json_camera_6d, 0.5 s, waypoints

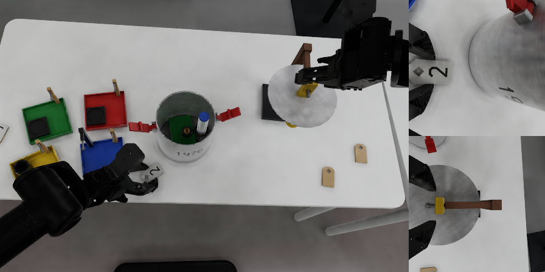R 256 -122 785, -5 2 100, 99 12 5, 47. L -157 109 967, 41 -6 91, 62 75 -23, 35. Camera 962, 8 -36 -93
{"right": {"position": [0.256, -0.122, 0.785], "rotation": [0.119, -0.993, 0.026, 0.992, 0.120, 0.047], "gripper": 0.047}, "left": {"position": [-0.157, 0.109, 0.967], "rotation": [0.668, -0.660, -0.345, 0.620, 0.749, -0.232], "gripper": 0.035}}

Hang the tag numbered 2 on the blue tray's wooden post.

{"right": {"position": [0.258, -0.124, 0.767], "rotation": [0.119, -0.993, 0.021, 0.992, 0.120, 0.048], "gripper": 0.048}, "left": {"position": [-0.157, 0.109, 0.967], "rotation": [0.668, -0.659, -0.345, 0.620, 0.750, -0.231], "gripper": 0.000}}
